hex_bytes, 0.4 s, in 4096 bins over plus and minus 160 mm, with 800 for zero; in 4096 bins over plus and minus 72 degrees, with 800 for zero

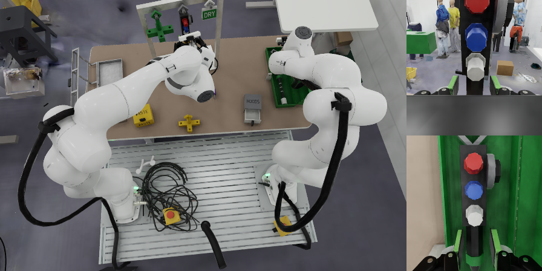R 407 1085 782, 2 98 19, 100 -3 5, 40. L -84 812 756, -25 16 96, 97 -2 25, 50. Camera 1127, -1 94 34, 100 1 0

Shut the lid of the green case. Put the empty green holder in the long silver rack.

8FB83053D8ED7FA85C8C17C87D45657F87D880E6EB
